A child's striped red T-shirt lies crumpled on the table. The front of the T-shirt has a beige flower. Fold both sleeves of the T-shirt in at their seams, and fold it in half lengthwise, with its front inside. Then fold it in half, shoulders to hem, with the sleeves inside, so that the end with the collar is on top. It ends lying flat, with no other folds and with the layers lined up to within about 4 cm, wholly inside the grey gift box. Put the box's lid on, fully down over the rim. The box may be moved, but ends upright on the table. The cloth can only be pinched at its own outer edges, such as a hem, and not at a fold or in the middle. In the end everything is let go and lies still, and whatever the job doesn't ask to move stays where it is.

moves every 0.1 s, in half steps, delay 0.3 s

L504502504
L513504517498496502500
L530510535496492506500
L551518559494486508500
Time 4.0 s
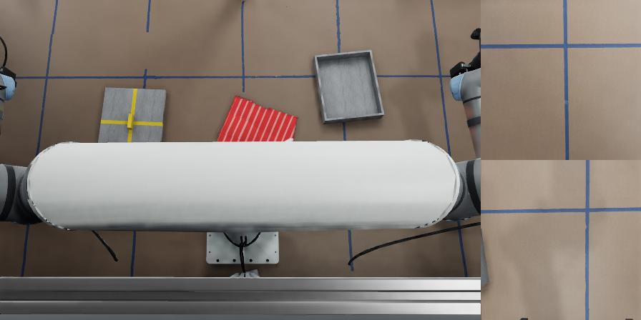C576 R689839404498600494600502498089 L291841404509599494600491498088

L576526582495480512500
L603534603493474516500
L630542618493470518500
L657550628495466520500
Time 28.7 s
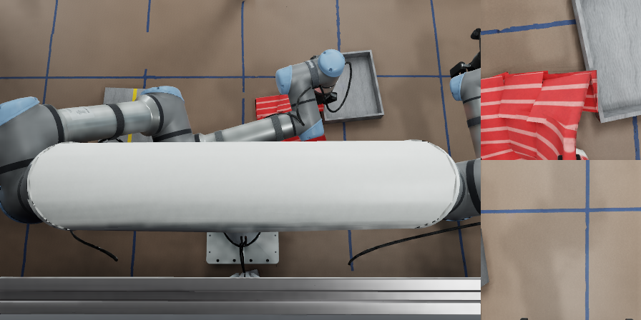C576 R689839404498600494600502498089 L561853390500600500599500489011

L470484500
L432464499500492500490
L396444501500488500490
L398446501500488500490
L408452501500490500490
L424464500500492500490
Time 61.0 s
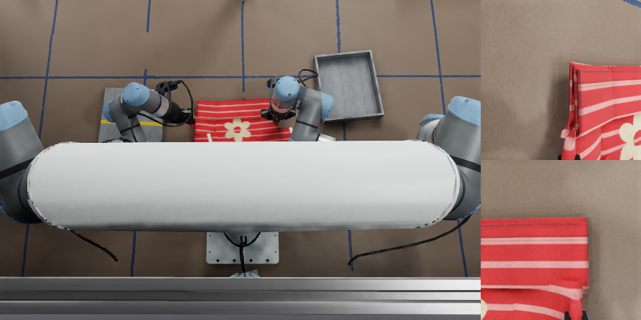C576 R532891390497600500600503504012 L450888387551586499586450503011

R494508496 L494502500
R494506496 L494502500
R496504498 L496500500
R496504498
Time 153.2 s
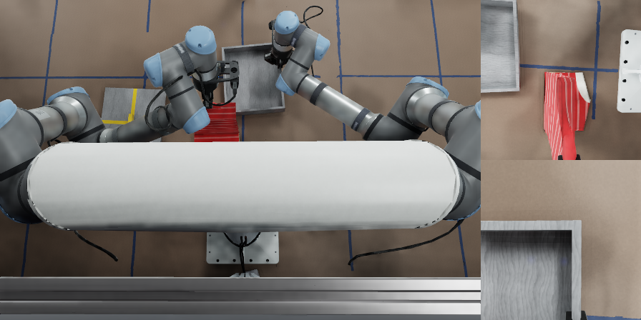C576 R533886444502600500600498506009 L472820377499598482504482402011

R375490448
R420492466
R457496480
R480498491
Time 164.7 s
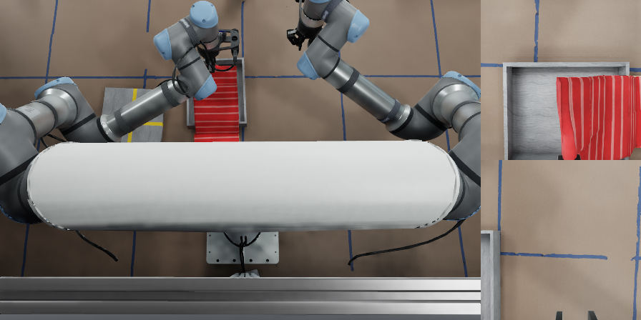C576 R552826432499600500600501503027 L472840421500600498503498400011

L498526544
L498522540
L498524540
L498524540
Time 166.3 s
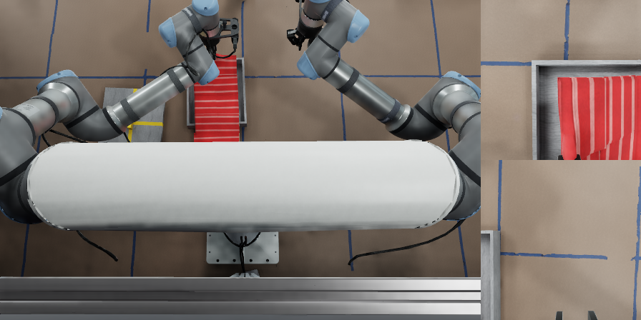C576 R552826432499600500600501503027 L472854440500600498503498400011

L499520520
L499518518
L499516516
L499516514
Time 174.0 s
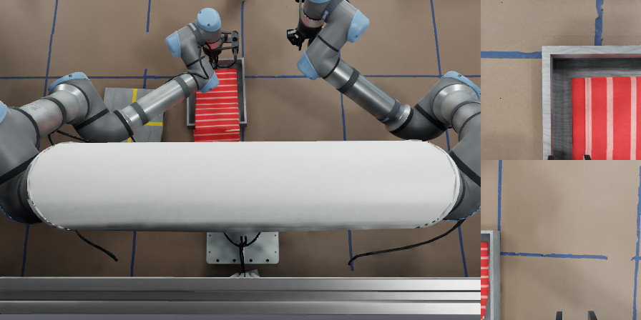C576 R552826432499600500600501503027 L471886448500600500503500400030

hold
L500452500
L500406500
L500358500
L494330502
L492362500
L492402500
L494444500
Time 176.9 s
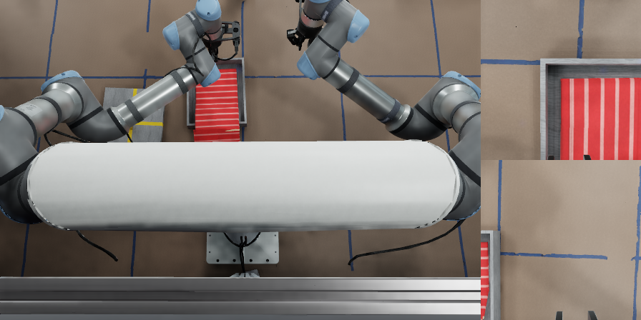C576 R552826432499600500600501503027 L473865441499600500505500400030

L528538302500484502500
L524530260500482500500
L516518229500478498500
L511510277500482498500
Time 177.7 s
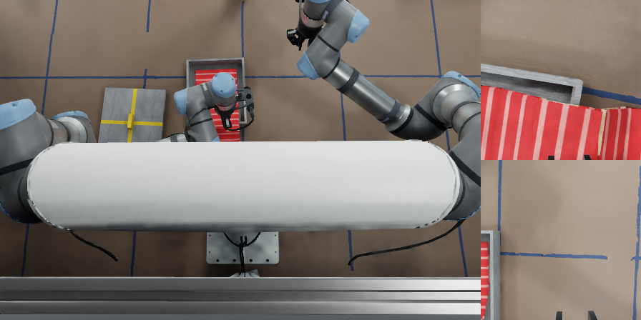C576 R552826432499600500600501503027 L482878383497600500520501402030

L488478380500488496500
L492484430500492498500
L496490464
L497494484
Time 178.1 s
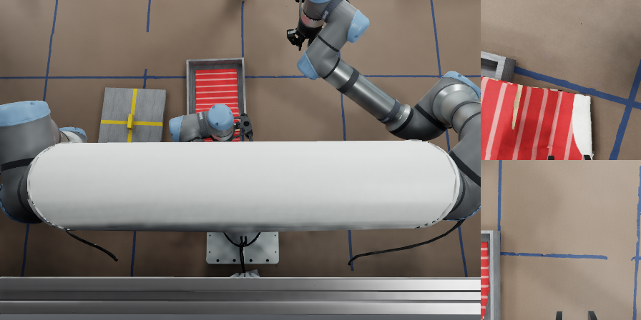C576 R552826432499600500600501503027 L481876357499600500528500404030

L498496494
hold
hold
hold
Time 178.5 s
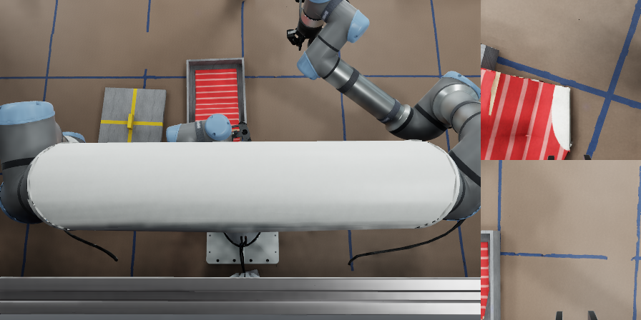C576 R552826432499600500600501503027 L480875351500600500530500405030

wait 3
L502512502500502500505
L502524502500502500505
L502536504500500500505
L502544504500500500505
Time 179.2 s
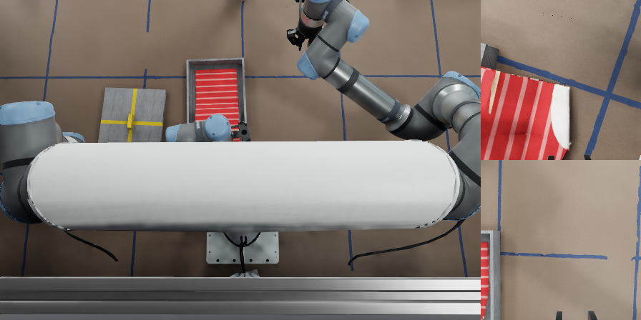C576 R552826432499600500600501503027 L480875351500600500531500405030

L502550502
L502544502
L502544500
L502542500
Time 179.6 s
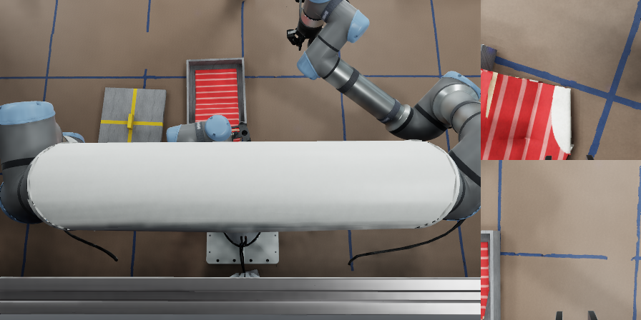C576 R552826432499600500600501503027 L480878351500600500530500405035

L500540500
L500538500
L500536500
L500534500
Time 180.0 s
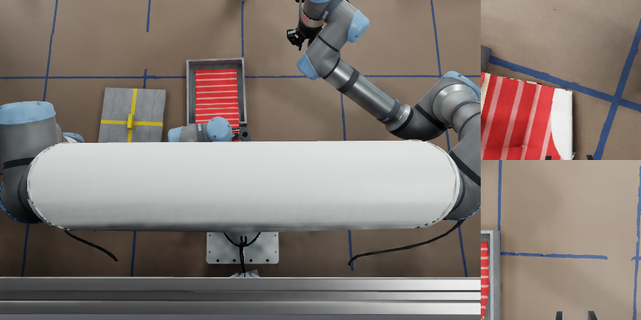C576 R552826432499600500600501503027 L480883352500600500530500405035

L502530500
L502528500
L502526500
L502522500
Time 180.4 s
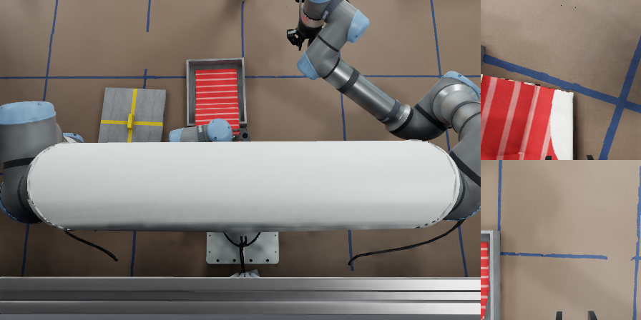C576 R552826432499600500600501503027 L480887352500600500530500405035

L502520500
L500518500
L500516500
L500516498
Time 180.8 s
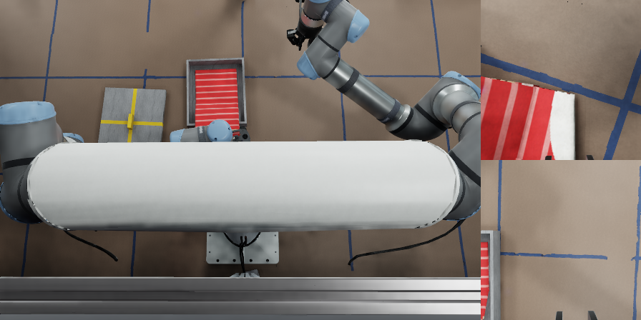C576 R552826432499600500600501503027 L480890352500600500530500405035

L500514498
L500514498
L500514498
L500512498
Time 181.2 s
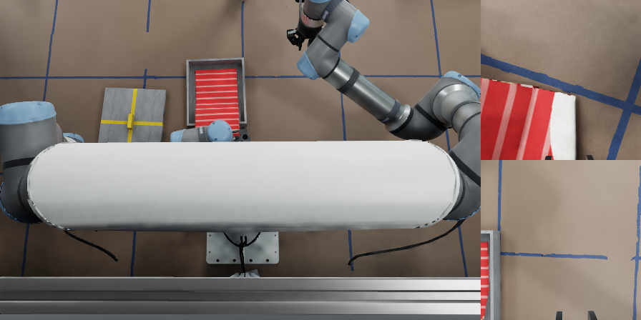C576 R552826432499600500600501503027 L481892352500600500530500405035

L500512498
L500510498
L500510498
L500512498
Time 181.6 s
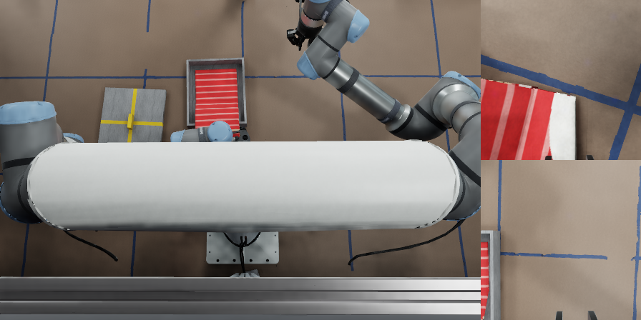C576 R552826432499600500600501503027 L481893352500600500530500405035

L500512500
L500512500
L500512500
L500512498
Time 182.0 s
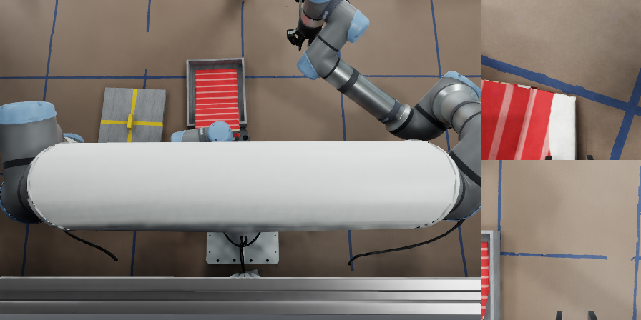C576 R552826432499600500600501503027 L481894352500600500530500405035

L500508498
L500506498
L500506498500500500464
L500504498500500500464
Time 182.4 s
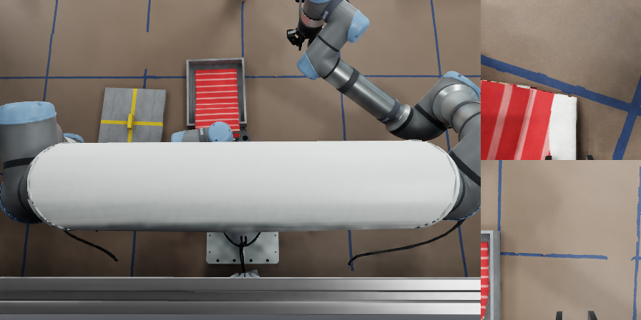C576 R552826432499600500600501503027 L481895352500600500530500405035

L500504498500500500464
hold
L500502500500500500478
L500502500500500500488
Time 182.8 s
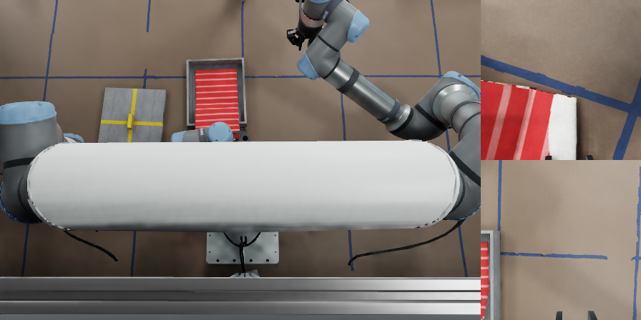C576 R552826432499600500600501503027 L481895352500600500530500405028

L500500500500500500488
L500500500500500500488
hold
hold
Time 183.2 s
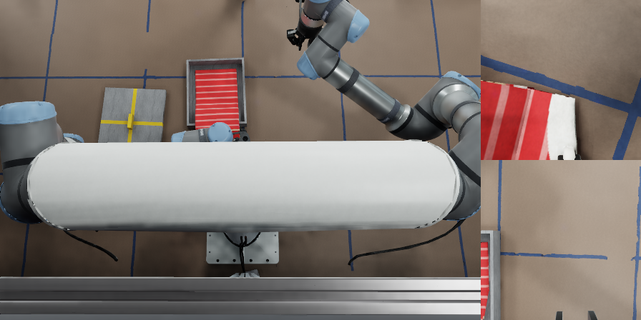C576 R552826432499600500600501503027 L481895352500600500530500405011

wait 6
L498486508498502502490
L499474516496504502490
L498436536492508504490
L499402556486510507490
L498370574482514509490
L496350584479514511490
L497378568484512509490
L498374574484514507490
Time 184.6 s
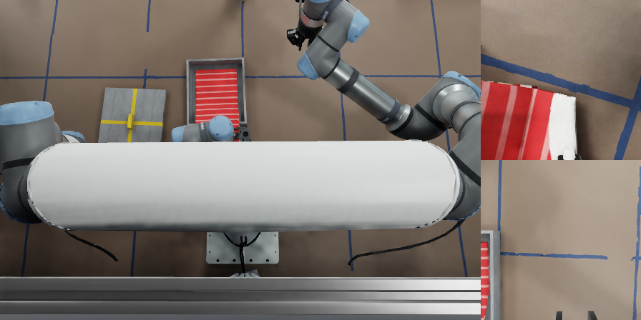C576 R552826432499600500600501503027 L480890355497600497528498404012

L498370580484516507490
L497360596486518505490
L498352610486522505490
L498384588490518503490
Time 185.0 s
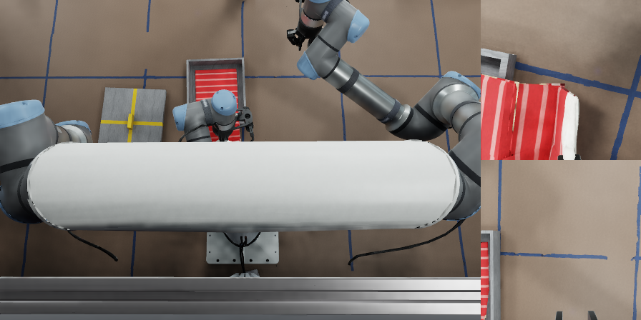C576 R552826432499600500600501503027 L479874364493599489522491403011

L497388596492518502490
L495390602492520502490
L497412594494518502490
L496434584496514502490
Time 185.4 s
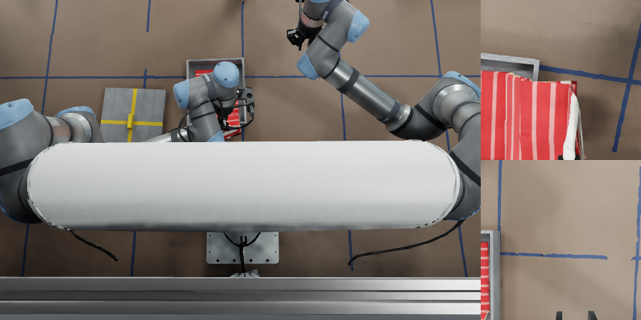C576 R552826432499600500600501503027 L479858376490598485515486402011

L498458570496512500490
L497476560498510500490
L499484556498508500490
L499490554498508500490
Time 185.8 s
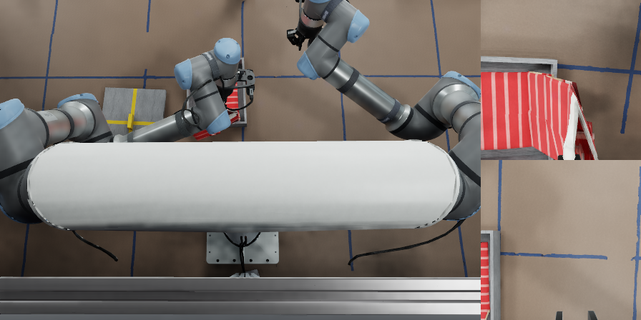C576 R552826432499600500600501503027 L478848387487598483508484402011

L500492548500506500490
L500500546500506500490
L500506546
L500512546500506498490
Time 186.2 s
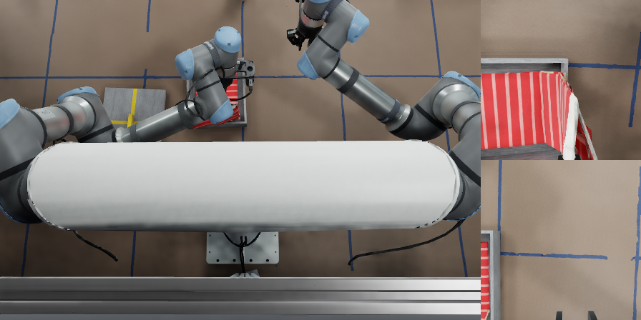C576 R552826432499600500600501503027 L478846394486597482504483402011

L500516548
L500516548498506498490
L500518548
L500518548
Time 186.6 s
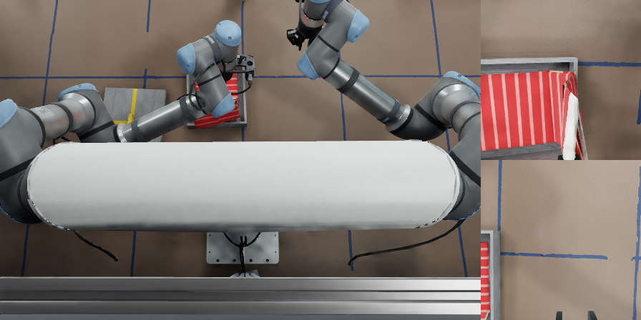C576 R552826432499600500600501503027 L477846399486597483502483402011

L500518544498504500490
L500520542498504498490
L500524540498506498490
L500526540496506498490
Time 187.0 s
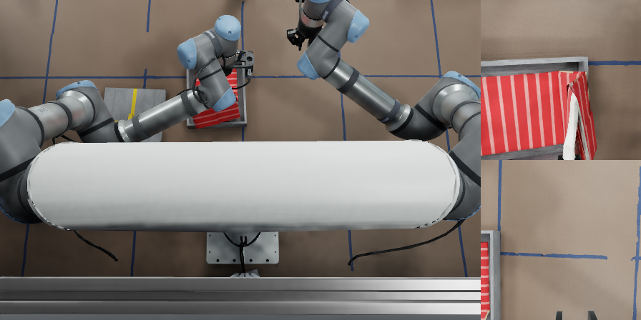C576 R552826432499600500600501503027 L477849404486597482500482402011

L502528540496504498490
L502530540496504498490
L502530540
L502530538496504498490
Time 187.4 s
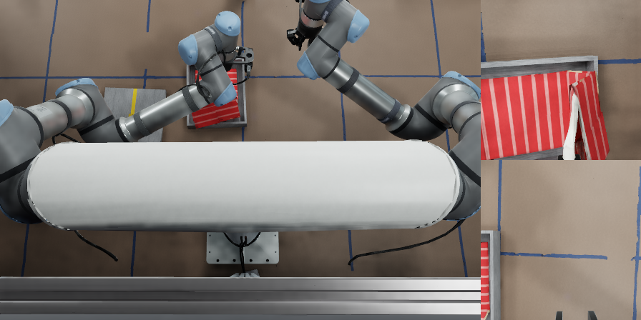C576 R552826432499600500600501503027 L477852410486597481497480402011

L500530538
L500530536496504500490
L500530536494504500490
L502530536494504500490
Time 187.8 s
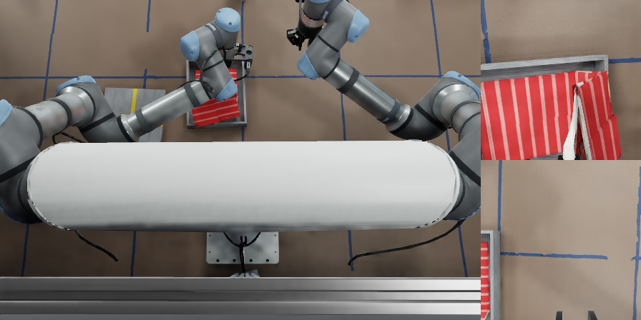C576 R552826432499600500600501503027 L477856413486597479496479402011

L502532538494504498490
L502532538494504498490
L502532538494504498490
L502532538494504498490
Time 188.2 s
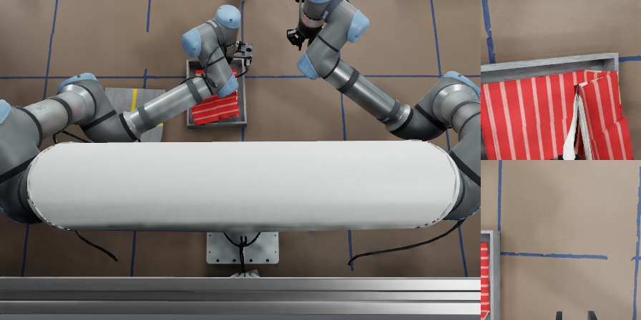C576 R552826432499600500600501503027 L477860417485596477495476403011

L502532536496504498490
L502530538494504498490
L500528540494504498490
L500528542494504498490
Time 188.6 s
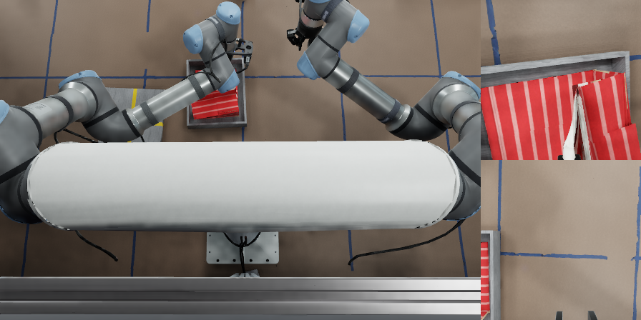C576 R552826432499600500600501503027 L477864421485596475493474404011

L500526542492502498490
L500526542492502498490
L502526542492502498490
L502526542492504498490
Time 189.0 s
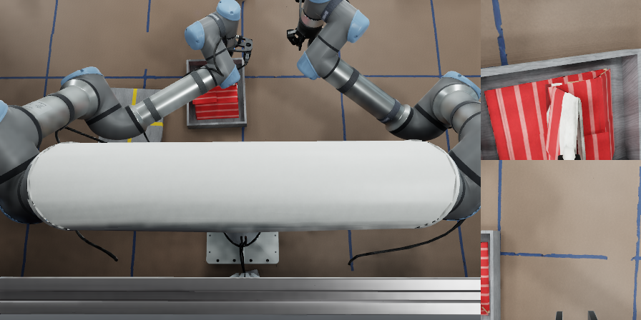C576 R552826432499600500600501503027 L476868426485595473492471405011

L502524542492504498490
L500522542492504498490
L500520542494504498490
L500518540494504498490
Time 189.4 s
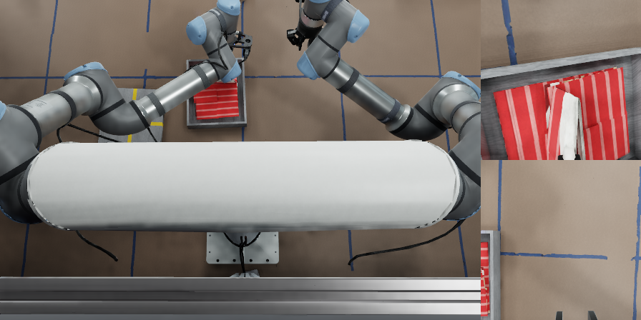C576 R552826432499600500600501503027 L476872430485594469491468406011

L502516538494502498490
L502514536494502498490
L502512532494502498490
L502512530
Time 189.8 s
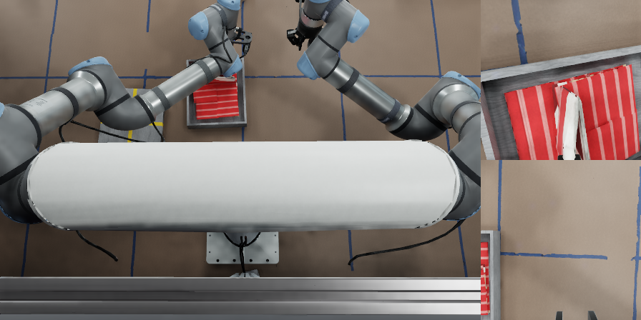C576 R552826432499600500600501503027 L476875435485593467489465407011

L501510528
L501508526496502500490
L501506524
L501506522
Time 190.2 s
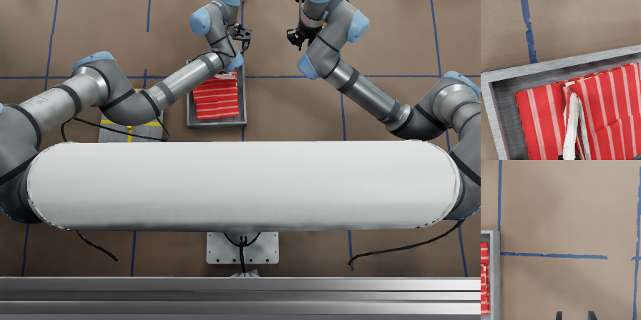C576 R552826432499600500600501503027 L476877439485592464488462408011

L501504520498502498490
L503504516
L503502516
L503502514
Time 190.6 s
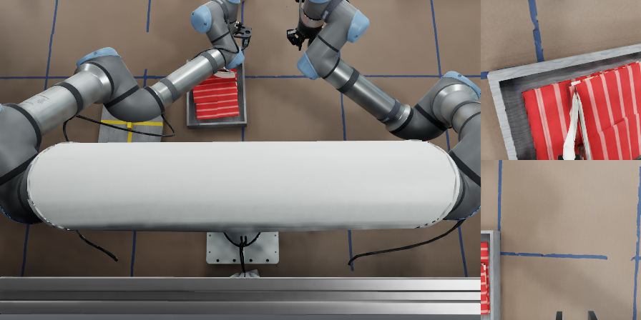C576 R552826432499600500600501503027 L476879441484592463488461409011

L503502514498502498490
L503502514
L503500512
L503500512
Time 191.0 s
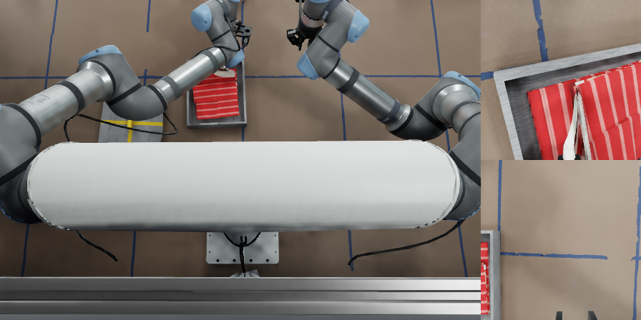C576 R552826432499600500600501503027 L476879443485591462487460409011

L503500512
L503500512
L503500512
L503500510
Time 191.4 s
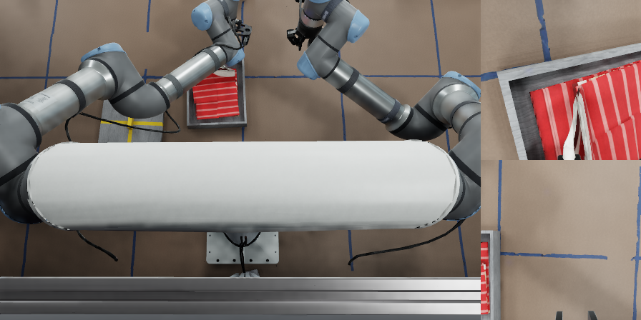C576 R552826432499600500600501503027 L476880444485591462486460410011

L503500510
L503500510
L503500510
L503500512500502500490
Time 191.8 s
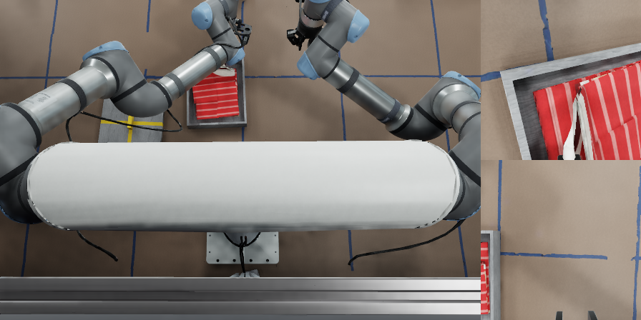C576 R552826432499600500600501503027 L476881445485591462486460410011

L503498510
L502498508
L500496506
L500496506
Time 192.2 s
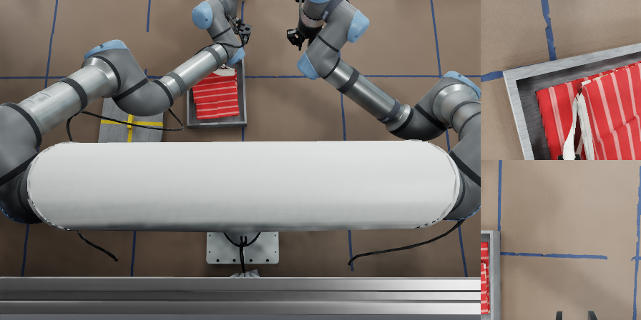C576 R552826432499600500600501503027 L476881445485591462486459410011

L500496504
L502496504
L502496504
hold
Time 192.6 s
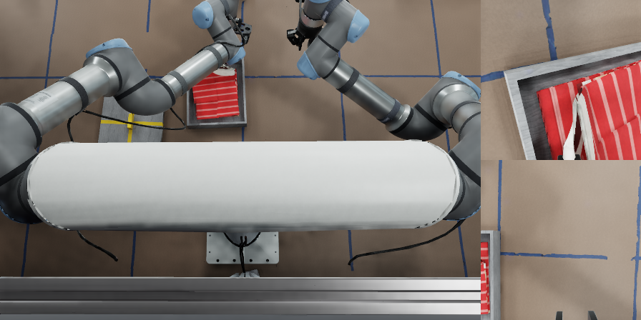C576 R552826432499600500600501503027 L476881446484591461486459410011

hold
hold
hold
hold
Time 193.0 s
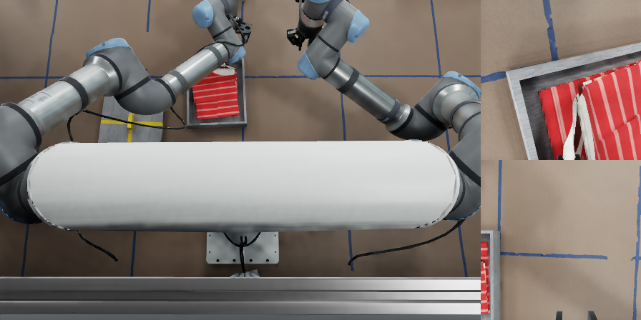C576 R552826432499600500600501503027 L476881446484591462485460410011

L500502498498500500519
L500502498498500500519
L500502498500500500519
L500500498500500498519
L500500500500500498512
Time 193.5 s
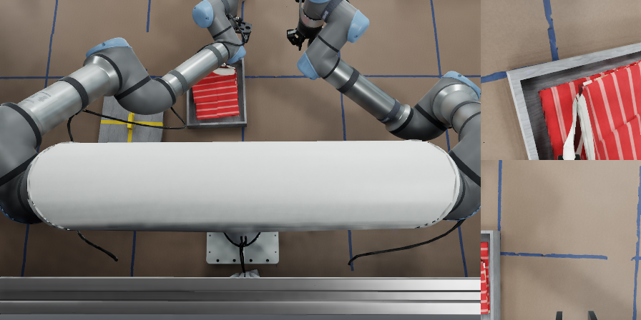C576 R552826432499600500600501503027 L476881446484591462486459410011

hold
L496502498
hold
hold
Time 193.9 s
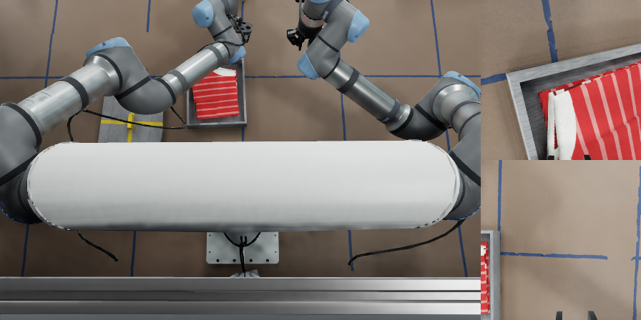C576 R552826432499600500600501503027 L476881446485591462485459410030

hold
hold
hold
hold
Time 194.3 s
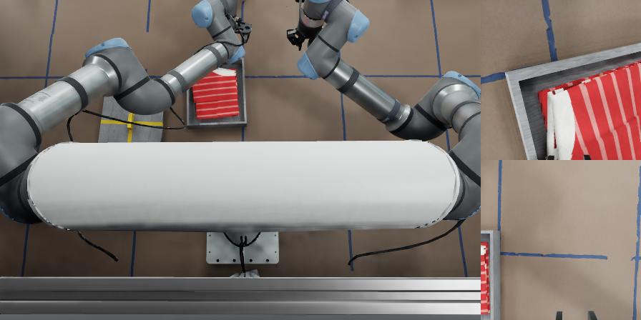C576 R552826432499600500600501503027 L476881446485591461485459410030

hold
L492466492
L481430481
L473398471
L464376464
L460364460
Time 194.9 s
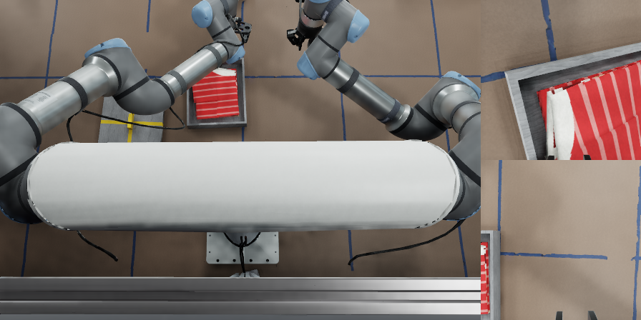C576 R552826432499600500600501503027 L476879446485591461485459410030

L458358458
L458356456
L458354456
L468390466
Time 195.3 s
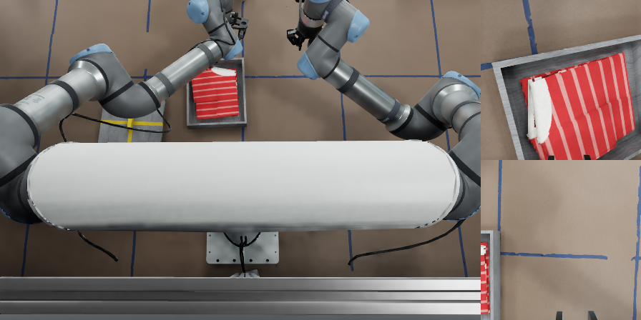C576 R552826432499600500600501503027 L472866442485591461485459410030

L477424477
L487458487
L494480492
L498490496
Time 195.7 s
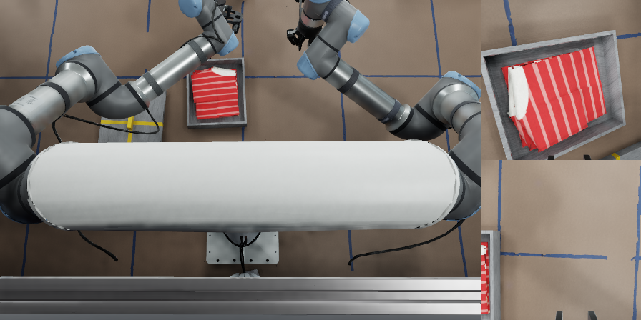C576 R552826432499600500600501503027 L467850438485591461485459410030

L498496498
hold
hold
hold
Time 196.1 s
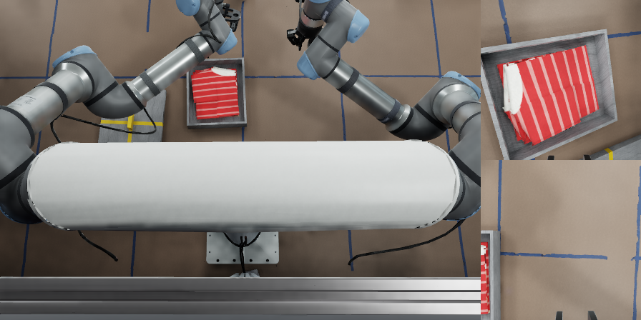C576 R552826432499600500600501503027 L466846437485591461485459410030

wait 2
L502452500
L502404500
L502356500
L506322500
L504356500
